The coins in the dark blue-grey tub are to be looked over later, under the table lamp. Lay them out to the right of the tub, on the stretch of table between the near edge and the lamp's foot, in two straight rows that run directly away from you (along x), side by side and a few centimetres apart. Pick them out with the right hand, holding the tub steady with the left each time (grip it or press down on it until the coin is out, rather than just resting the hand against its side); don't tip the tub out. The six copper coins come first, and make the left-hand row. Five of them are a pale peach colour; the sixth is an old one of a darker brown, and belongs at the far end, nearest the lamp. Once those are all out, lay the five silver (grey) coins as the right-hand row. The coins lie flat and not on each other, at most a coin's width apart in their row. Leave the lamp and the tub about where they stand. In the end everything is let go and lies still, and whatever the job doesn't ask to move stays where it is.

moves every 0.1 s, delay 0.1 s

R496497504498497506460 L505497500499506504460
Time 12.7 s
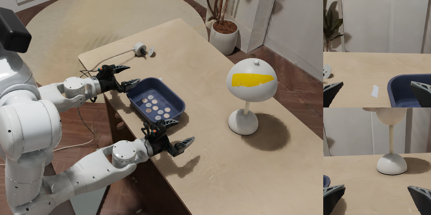C548 R525752453580514558558506418085e410728369 L474750525583512554554498416084e355728449

R492493509496493513460 L510493501499512509460
R490486511496492514461 L512488505500514510469
R491485511496492513480 L513489505500514509488
R490487512494492513492 L513492504500514509500
R491487513493493512500 L513493504500514509500
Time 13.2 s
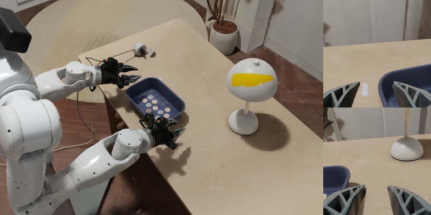C548 R519750458567537565565514425034e413728369 L479749525590528534535502406041e355728460

R489486516493493512500 L513493504500514510500
R486487518492493512500 L513494504500514510500
R485488520490493510500 L513494504500514510500
R484489521489493510500 L513496504500514510500
R483490523488493509500 L513496504500514510500
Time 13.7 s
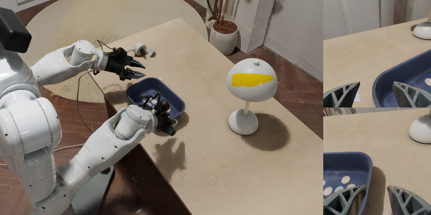C548 R512746466548560564569518430033e425730375 L485747525589545510509505400041e359726480

R478499519481492510500e617472467 L513497504499514510500
R470506521475491512500e615465490 L513498504499514510500
R467511519470490512500e606461513 L513498504500514510500
R468513516467490510500e590461529 L512499504500512510500
R472511512468491507500e572464538 L511499505500510508500
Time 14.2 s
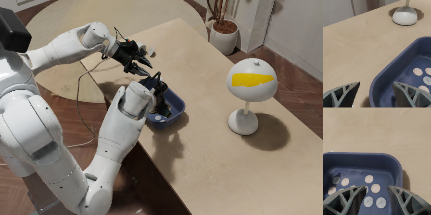C548 R503743478533575557573518434033e456723372 L491747526578561485480501402041e370718500

R479507510473492504500e555467539 L509500504500509506500
R489502507482494501500e539473525 L505500503501505504500
R497497508491497499500 L503500503501503503500
R496500506494498500500 L503502501500504503500
R494499508496498501500e518483510 L504501502500504503500
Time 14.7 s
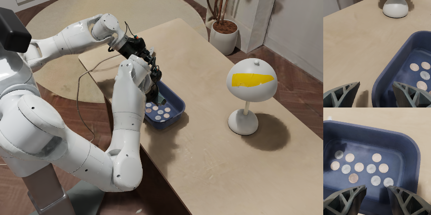C548 R496745482525590537578503437033e474712384 L494747526571567477470499405041e377712507

R496499506496499501500e521479507 L503501502500504503500
R499499504495499500500 L503501502500504503500
R497500505495499500500 L503501502500503503500
R496500506496499500500 L503500502500503503500
R498499505 L503500500500503502500
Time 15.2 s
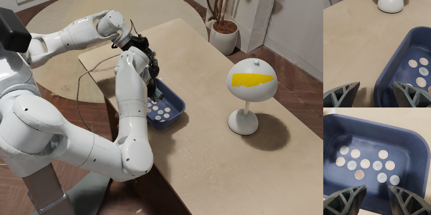C548 R494745484523592530579501439033e481705388 L495748527565571472464496407041e382708510

R500499502e509488502 L502500500
Re507491499
R502500499
hold
hold
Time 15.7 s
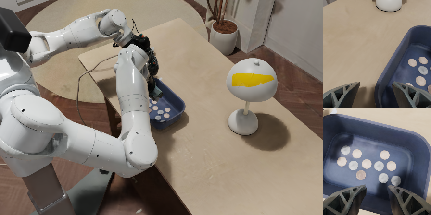C548 R494745485523593530579500439033e484701389 L496748527564571472463496407040e383708510

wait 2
L500511498500499500500
L500520497
L498524497
L498514499
L500511499
L502511499
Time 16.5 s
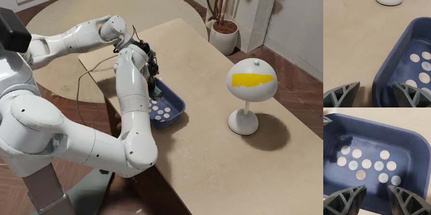C548 R494745485523593530579500439033e484701389 L496755526565571472464497407041e383709508

L502512499500499500500
L501510499
L500510499
L501509499
L501509499
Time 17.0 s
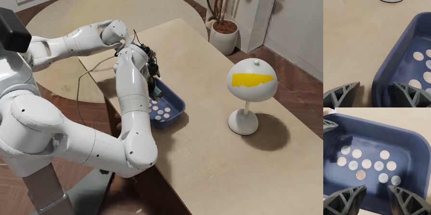C548 R494745485523593530579500439033e484701389 L497760526565571473464497407040e384710507

L501508499
L500505500
L500503500
hold
hold
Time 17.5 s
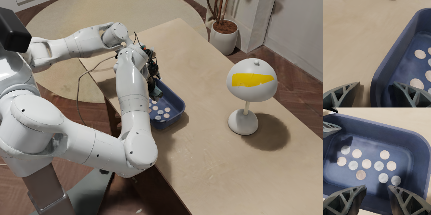C548 R494745485523593530579500439033e483701390 L497762525565571472464497407040e385711507

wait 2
R496510507497503502500 L499500500500500500466
R493520515495506504500 L499500500500500500466
R490527517495507505500e498493527 L499500500500500500479
R492528515496507504500e500490523
R496526510496504502500
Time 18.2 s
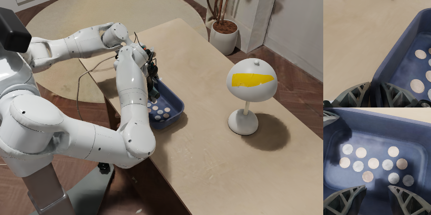C548 R491753490520595523574501432033e482701397 L497762525565571472464497407011e385711506

R496523508497503502500
R498520505498503501500
R497513502e505489506
R497511500e508486503
R504508499
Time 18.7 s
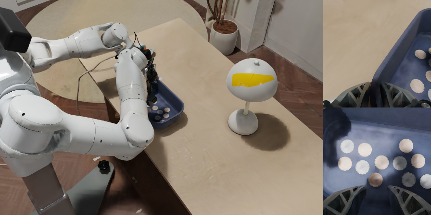C548 R488763494518596519570501429033e481699403 L497762525565571473464497407011e385711506

R502510499
R500509500499500501500
R498509500e502495504
R498509500e503494503
R501507500
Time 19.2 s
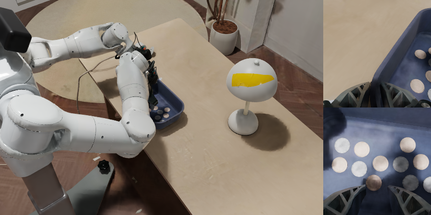C548 R489767494518597519570501429033e482697404 L497762525565571473464497407011e385711507

R501506499
R499503500
R498502500
R498501500
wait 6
R498502500
R496504500
R497506500
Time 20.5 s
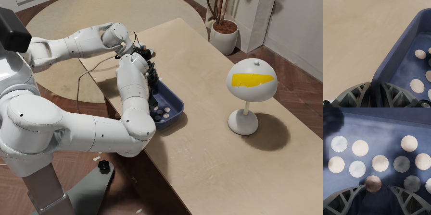C548 R489769494518597518570500429033e482696404 L497762525565571473464497407011e385711507

R498506501
R500505500
R500504500e502495502
R501503500e503494502
R503502499
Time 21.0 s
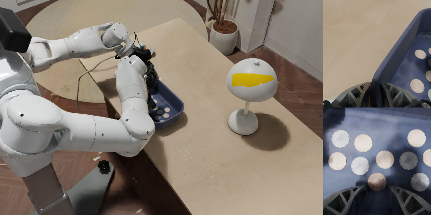C548 R487772494518597518570501429033e482696405 L497762525565571473464497407011e385711507

R503502499
R503503499
R502504499
R501504499
R501504500
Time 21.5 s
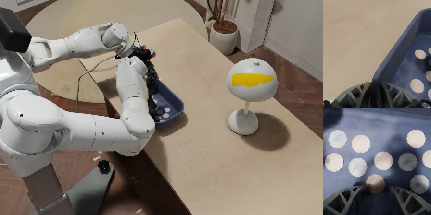C548 R488773494518597518570500429033e482696405 L497762525565571473464497407011e385711507

R501504500
R500500500
R500500500
hold
hold
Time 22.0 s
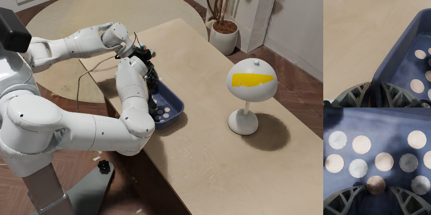C548 R488773494519597519570500429033e482696405 L497762525565571473464497407011e385711507

hold
hold
R501501500500500500483
R501501500500500500483
R500501499500500500489
R499501500500500500493
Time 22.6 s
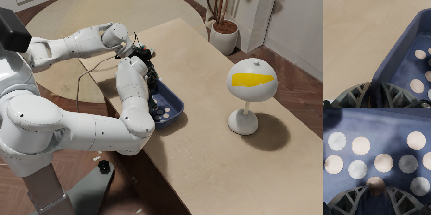C548 R488773494519596519570500429023e482695405 L497762525565571473464497407011e385711507

R499501500500500500494
R499500500500500500494
R500486499
R501472499
R509462499501500499504
R515462497
R522468491502501499500
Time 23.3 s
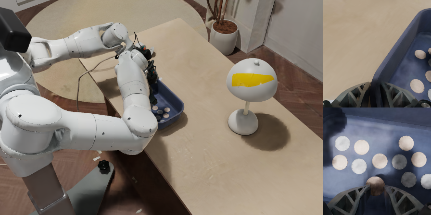C548 R489764493518597517570500429023e485693404 L497762525565571473464497407011e385711507

R526472489502502499500
R529478486501503499500e516478485
R530481486e515476486
R535486483500502499500
R533490483
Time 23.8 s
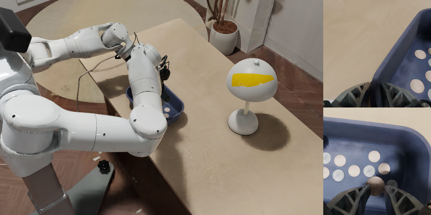C548 R503753485518597518568501427023e492684395 L497762525565571473464497407011e385711507

R533492483500503499500
R534493483500503499500
R534495483501503499500
R535495482501503499500e506487486
R534497482500503499500e506487488
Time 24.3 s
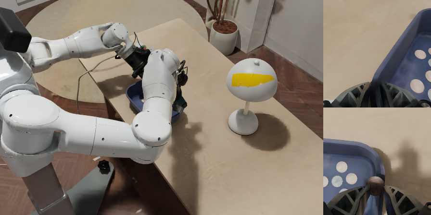C548 R518752476519597518565501424023e494681388 L497762525565571473464497407011e385711507

R535498482
R534502482500503499500
R534503481500503500500
R533506481500503500500
R532508482500503499500
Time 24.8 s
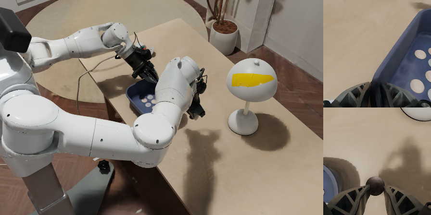C548 R533754468520597516563500422023e496678384 L497762525565571473464497407011e385711507

R529513483500503500500
R528517484e501496502
R517511490e502493502
R513512493499501498500
R510515497
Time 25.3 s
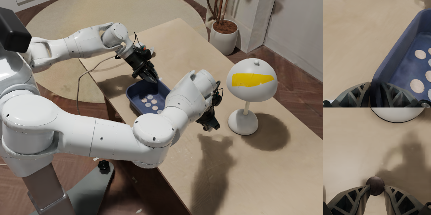C548 R545761461520597516560500420023e496678384 L497762525565571473464497407011e385711507

R510519494
R506510497
R503508499
R501509501e501496506
R501511500e501495506
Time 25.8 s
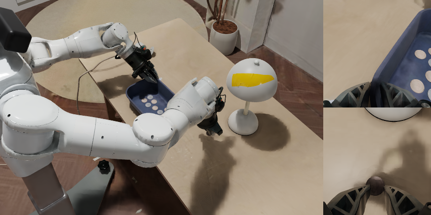C548 R547768460520597516560501420023e495680386 L497762525565571473464497407011e385711507

R503506499499501499500
R503505500
R502506501
R501507500
R502506500
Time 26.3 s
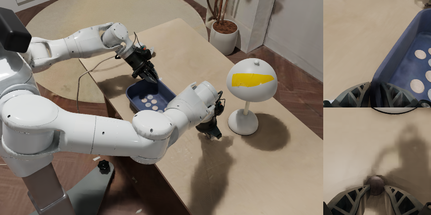C548 R548772459521597515559500419023e495679388 L497762525565571473464497407011e385711507

R501503501
Re501495502
Re502495501
R502497501
R502497501
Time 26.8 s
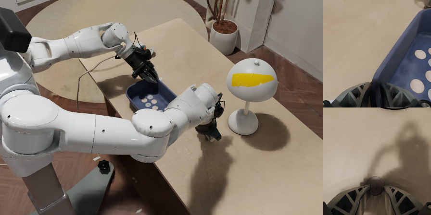C548 R547774459520597515559500419023e495679389 L497762525565571473464497407011e385711507

R502497501
R501498501
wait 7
R500502500
R500503500
R500504500
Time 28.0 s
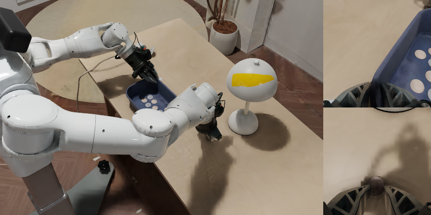C548 R548773459521597515559500419023e495679389 L497762525565571473464497407011e385711507

R499504500
R499504499e501495503
R499504499e501495503
R500503498
R500500500
